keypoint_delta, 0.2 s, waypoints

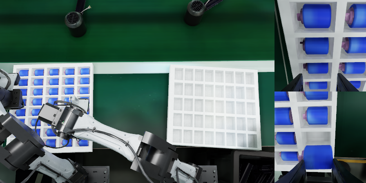R -197 958 114, -8 100 3, 100 8 3, 33. L -449 981 210, 1 100 -3, 100 -1 4, 41. Camera 1060, 0 97 26, 100 0 0

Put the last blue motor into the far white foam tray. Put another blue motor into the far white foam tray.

R494514500516501500495498499 L497464472523502511464498510
